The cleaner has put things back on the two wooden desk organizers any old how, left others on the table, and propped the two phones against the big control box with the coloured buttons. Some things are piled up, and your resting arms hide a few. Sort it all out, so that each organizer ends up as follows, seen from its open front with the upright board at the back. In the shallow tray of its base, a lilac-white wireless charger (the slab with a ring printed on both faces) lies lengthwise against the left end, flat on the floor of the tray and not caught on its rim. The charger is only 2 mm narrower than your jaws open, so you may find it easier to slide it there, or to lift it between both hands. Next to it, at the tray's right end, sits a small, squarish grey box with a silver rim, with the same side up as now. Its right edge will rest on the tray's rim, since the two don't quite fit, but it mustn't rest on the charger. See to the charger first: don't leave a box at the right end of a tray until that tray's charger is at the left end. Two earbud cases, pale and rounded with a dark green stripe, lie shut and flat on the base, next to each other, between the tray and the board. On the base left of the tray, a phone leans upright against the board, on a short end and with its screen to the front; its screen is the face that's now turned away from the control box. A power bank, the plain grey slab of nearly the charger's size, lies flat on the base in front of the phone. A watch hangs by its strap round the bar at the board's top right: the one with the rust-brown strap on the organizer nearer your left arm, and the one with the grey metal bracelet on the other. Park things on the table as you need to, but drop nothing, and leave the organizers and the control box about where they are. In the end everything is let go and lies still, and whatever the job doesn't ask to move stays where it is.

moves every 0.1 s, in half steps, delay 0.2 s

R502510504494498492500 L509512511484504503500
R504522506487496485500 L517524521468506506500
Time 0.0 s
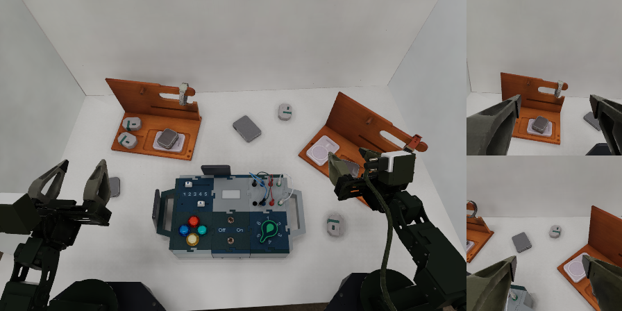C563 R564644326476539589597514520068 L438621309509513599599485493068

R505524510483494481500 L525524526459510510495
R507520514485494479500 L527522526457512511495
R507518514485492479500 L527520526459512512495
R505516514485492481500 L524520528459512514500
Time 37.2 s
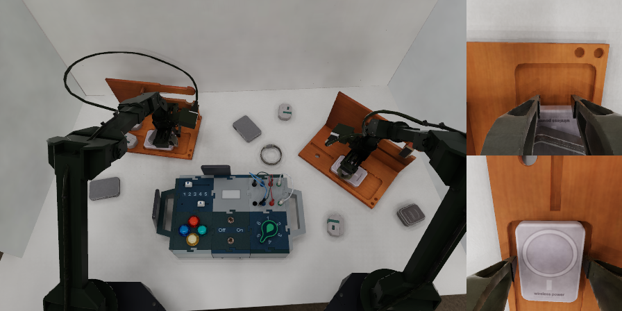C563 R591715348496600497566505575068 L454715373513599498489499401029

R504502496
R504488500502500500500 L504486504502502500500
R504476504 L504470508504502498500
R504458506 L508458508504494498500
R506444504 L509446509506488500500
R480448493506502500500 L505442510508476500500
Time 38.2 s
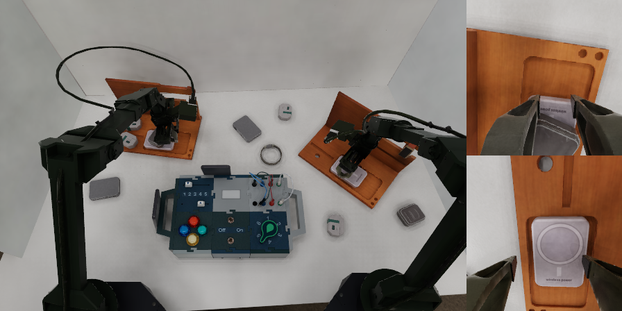C563 R587708345496600497567505574068 L454709373513599501504501400029

R419490517504506502500 L488468503506472498500
R437492518 L490470505506480498500
R440494524504502502500 L490472503504480498509
R438498530502504504500 L490472503506476498509
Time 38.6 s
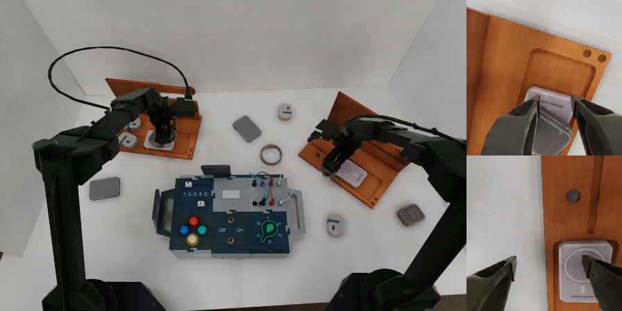C563 R575706346495600499568505573068 L453707373514599504519501402029

R426498536502504504500 L488470503506472498505
R440498526 L492472504506480498500
R442498531502504502500 L490472503506480498510
R438498538502506502500 L490472503506476496510
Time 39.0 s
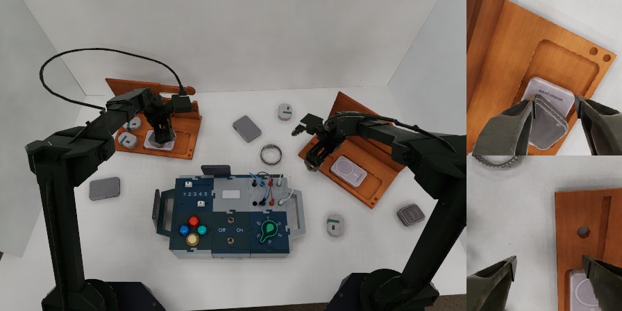C563 R565706350493600500570505571068 L451705373513599507532502405037

R425496544502506504500 L486470505506472496506
R442496533 L488474503504480498500
R444494535 L488474503504480498510
R439494542504504502500 L490474503506476496510
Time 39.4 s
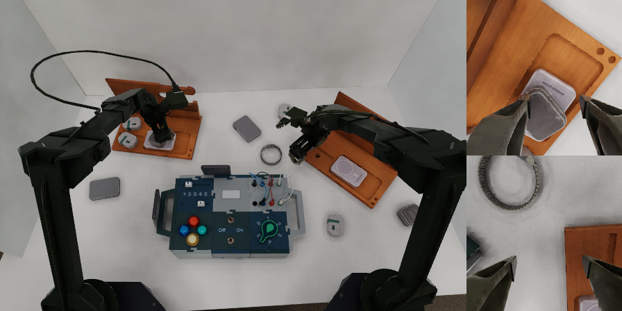C563 R554706356492600500572506569068 L448704373514599510545503411047

R429492550504506504500 L486472503506472496506
R444494537 L490474503506480496500
R444492539 L490474503506480496510
R439490546504504502500 L490474501506476496509
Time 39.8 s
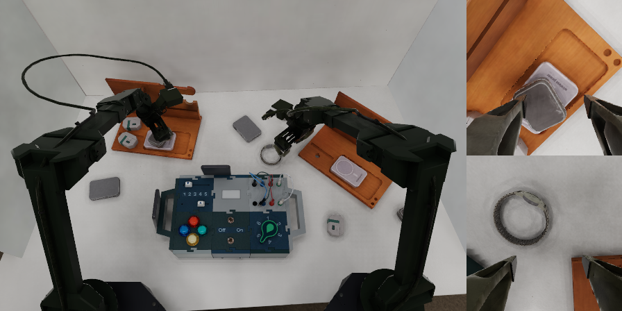C563 R544707362490600501573506568068 L446702373514598513557503418056

R429488552504504504500 L486470505506472496505
R444488539 L490474503504480496500
R445486543502504504500 L490474503506480496500
R443484553504506504500 L488474503506476496500
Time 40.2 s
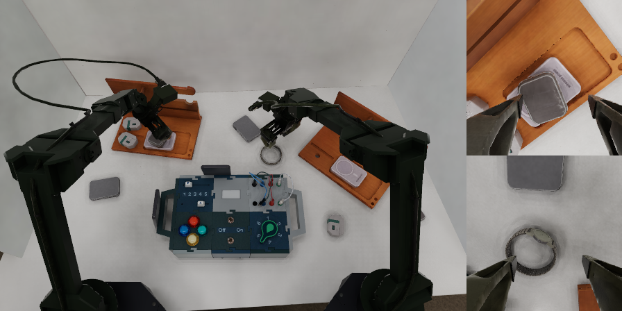C563 R535707369489599501575507566068 L444701373514598516568502427065

R432484558504506504500 L486474503506472494500
R445484541 L490476501504480496500
R447486541 L492482502504482496500
R451488545504502504500 L494486502506482496500
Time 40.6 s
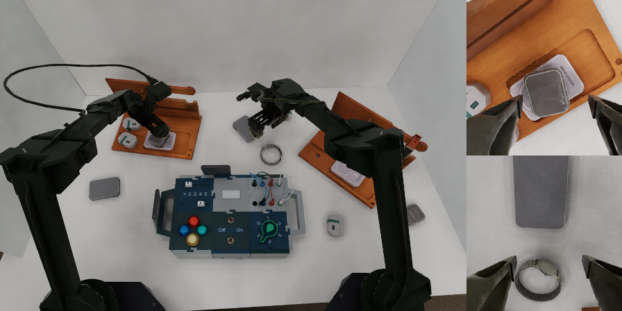C563 R526706377488599502577508564068 L442700373514597519578501437065

R453490545504504504500 L494490502506482496500
R460488538506504504500 L494488504506484496500
R464488532506502502500 L496486504504486496500
R468484526 L496486504504488498500
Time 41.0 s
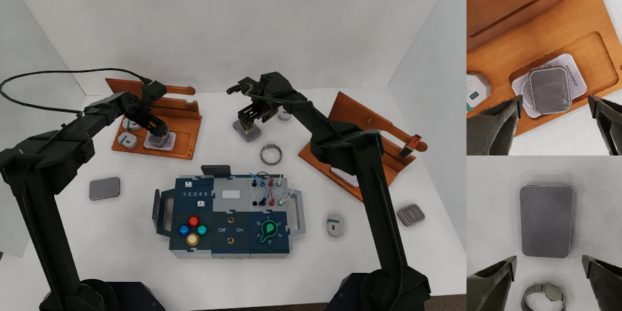C563 R519708383487599502578509562068 L441700373514597521584500445065

R477490517 L498492502504492498500
R485494513 L500496500
R489498509 L500500500
R491498509 L500504500
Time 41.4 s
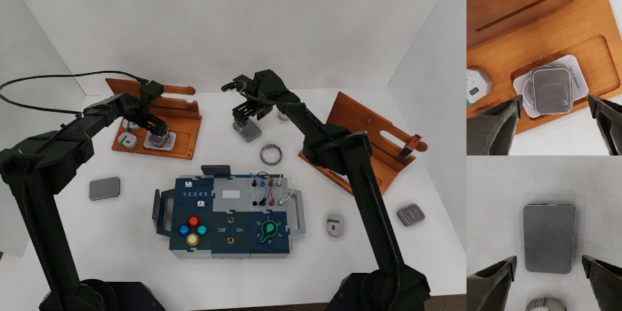C563 R516709386487599502578509562068 L440701374514596522587499450065

R491498509 L500508498
R491494511504502504500 L500510498
R491490509 L500510496
R493484512 L500510494
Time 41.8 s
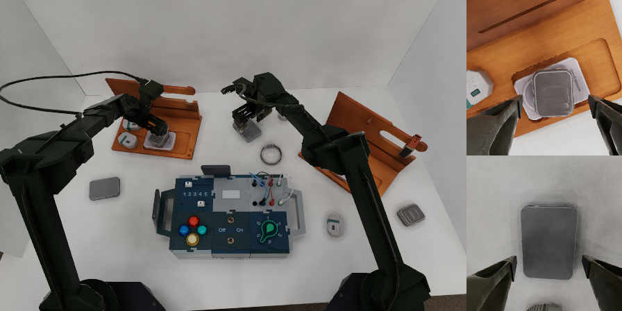C563 R515712386487599502578509562068 L440701374514596524587500451065

R493480512506502502500 L500508494
R495480512506500502500 L500508494
R495480512 L500508494
R495480510 L500506494
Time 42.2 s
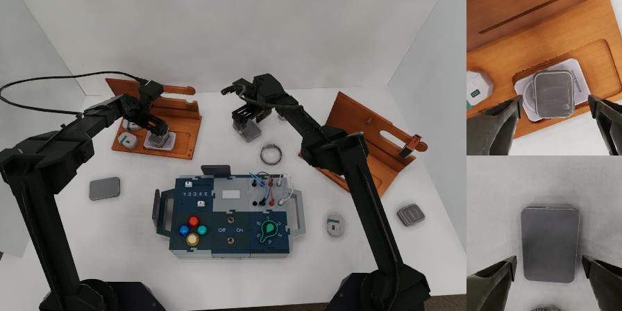C563 R515713386487599502578509562068 L440701375514596525587500451065

R495480510 L500506494
R496482508 L500506496
R496484506
R498484506
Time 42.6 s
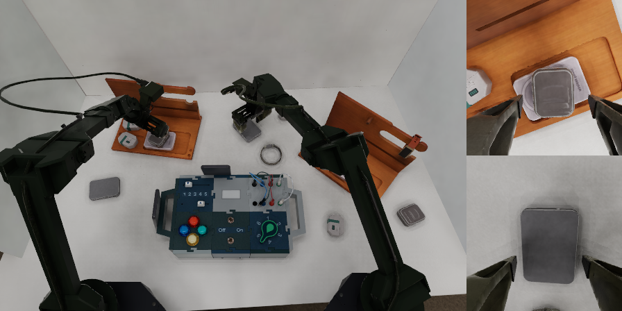C563 R515713386486599502578509562068 L440702374514596524587500451065

R498484506
R498488504
R498492502
hold
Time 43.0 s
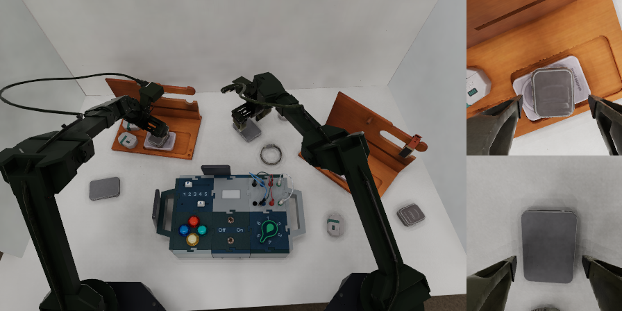C563 R515711387486599504578509562068 L440702374514596524587500451065

hold
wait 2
R496506502 L502500500500498500500
R494512502502500500500 L502502500500494500500
R494518500 L502502502500494502500
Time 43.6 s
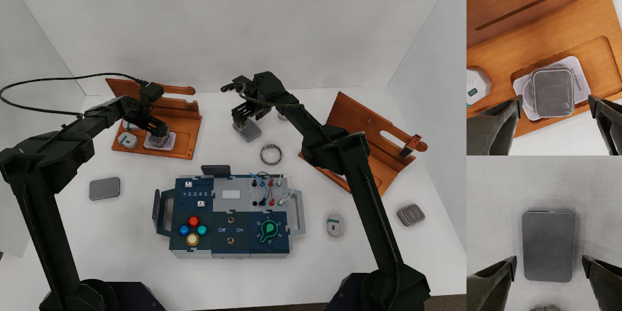C563 R514710387486599504578509562068 L440702374514596524587500451065

R498528496 L504504500500494500500
R500532494 L506506500500492500500
R502534492 L506504500500492500500
R503540490 L506506500
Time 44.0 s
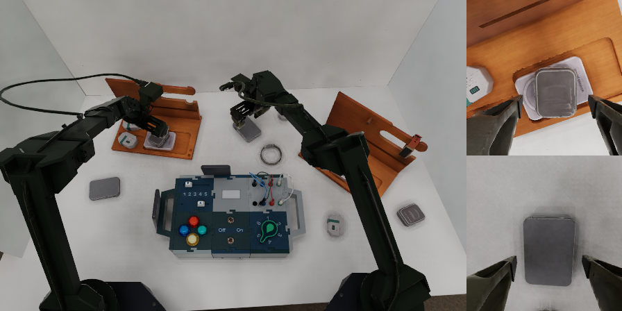C563 R513710388485599507578508562068 L440702374512596525589500454065

R503544488 L504506500500496500500
R503542486494500498500 L502508500
R503540486494500498500 L504508500
R501538484494500498500 L504510498
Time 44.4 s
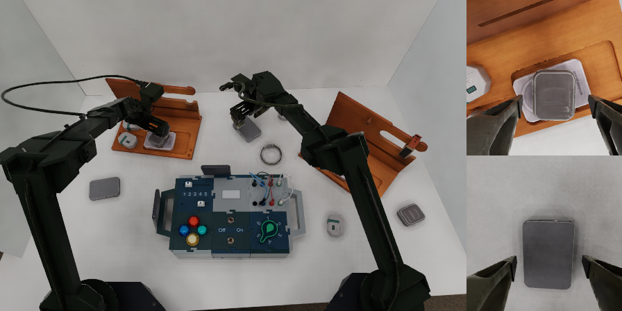C563 R513710389484598508578507562068 L440703374512596525590500457065

R499538480492500496500 L502510500
R497540478492500496500 L502510498
R499540478492500496500 L504512498
R501544480492500496500 L502510498
